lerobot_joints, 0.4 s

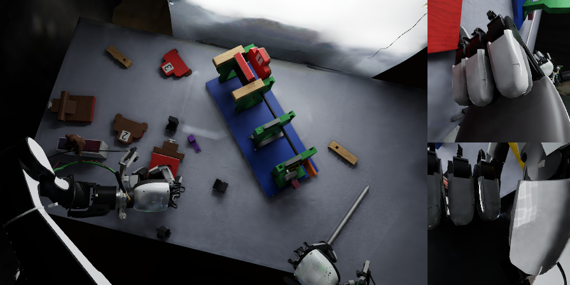R joints -103 -59 38 -8 78 -126, 177 -234 12, -2 1 -100, -44 -90 0, 15, tips 44 95 69, 47 53 74, 26 78 11, 41 75 -2, 54 74 -18. L joints 89 -58 57 29 -71 119, 288 224 17, 23 0 -97, 1 -100 1, 74, tips 35 -120 79, 37 -19 82, 23 -72 15, 36 -75 1, 52 -72 -12. Camera 174 47 985, 24 6 -97, 25 -97 0
{"right_j1.pos": -103.4, "right_j2.pos": -59.2, "right_j3.pos": 38.2, "right_j4.pos": -7.8, "right_j5.pos": 78.3, "right_j6.pos": -126.3, "right_grip.pos": 16, "right_thumb_x.pos": 44.1, "right_thumb_y.pos": 94.9, "right_thumb_z.pos": 69.3, "right_index_x.pos": 46.8, "right_index_y.pos": 53.4, "right_index_z.pos": 73.7, "right_middle_x.pos": 25.6, "right_middle_y.pos": 77.5, "right_middle_z.pos": 10.6, "right_ring_x.pos": 41.0, "right_ring_y.pos": 74.8, "right_ring_z.pos": -2.4, "right_little_x.pos": 54.0, "right_little_y.pos": 73.6, "right_little_z.pos": -18.2, "left_j1.pos": 89.0, "left_j2.pos": -58.4, "left_j3.pos": 57.4, "left_j4.pos": 28.9, "left_j5.pos": -71.1, "left_j6.pos": 119.1, "left_grip.pos": 79, "left_thumb_x.pos": 35.3, "left_thumb_y.pos": -120.2, "left_thumb_z.pos": 78.6, "left_index_x.pos": 37.3, "left_index_y.pos": -19.5, "left_index_z.pos": 82.2, "left_middle_x.pos": 23.4, "left_middle_y.pos": -72.4, "left_middle_z.pos": 14.5, "left_ring_x.pos": 36.4, "left_ring_y.pos": -74.7, "left_ring_z.pos": 0.7, "left_little_x.pos": 52.5, "left_little_y.pos": -72.3, "left_little_z.pos": -11.8}

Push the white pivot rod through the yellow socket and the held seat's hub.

{"right_j1.pos": -108.5, "right_j2.pos": -49.0, "right_j3.pos": 35.6, "right_j4.pos": -17.7, "right_j5.pos": 81.8, "right_j6.pos": -121.1, "right_grip.pos": 0, "right_thumb_x.pos": 44.1, "right_thumb_y.pos": 94.9, "right_thumb_z.pos": 69.3, "right_index_x.pos": 46.8, "right_index_y.pos": 53.4, "right_index_z.pos": 73.8, "right_middle_x.pos": 25.6, "right_middle_y.pos": 77.5, "right_middle_z.pos": 10.5, "right_ring_x.pos": 41.0, "right_ring_y.pos": 74.8, "right_ring_z.pos": -2.4, "right_little_x.pos": 54.0, "right_little_y.pos": 73.6, "right_little_z.pos": -18.2, "left_j1.pos": 82.8, "left_j2.pos": -49.7, "left_j3.pos": 53.7, "left_j4.pos": 39.2, "left_j5.pos": -69.1, "left_j6.pos": 108.4, "left_grip.pos": 34, "left_thumb_x.pos": 35.3, "left_thumb_y.pos": -120.2, "left_thumb_z.pos": 78.6, "left_index_x.pos": 37.3, "left_index_y.pos": -19.4, "left_index_z.pos": 82.2, "left_middle_x.pos": 23.4, "left_middle_y.pos": -72.4, "left_middle_z.pos": 14.5, "left_ring_x.pos": 36.4, "left_ring_y.pos": -74.7, "left_ring_z.pos": 0.7, "left_little_x.pos": 52.5, "left_little_y.pos": -72.3, "left_little_z.pos": -11.8}
